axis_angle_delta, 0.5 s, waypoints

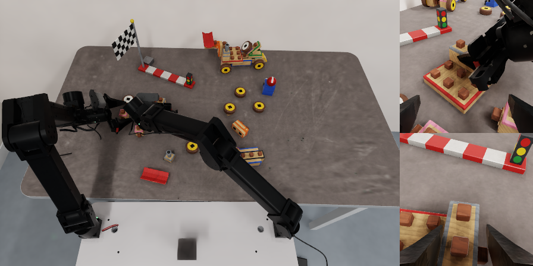R 471 121 43, 83 -12 -55, -11 -99 5, 43. L 417 242 72, 43 -83 -36, -88 -48 3, 88. Camera -142 -32 836, 52 -1 -86, 0 -100 1

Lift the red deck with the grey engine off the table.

right position: 2.2 -6.4 5.1; rotation: -0.58 0.81 -0.09 5.7; gripper: 4.3
left position: 2.2 -1.0 -0.4; rotation: 0.30 0.88 0.35 10.5; gripper: 7.9
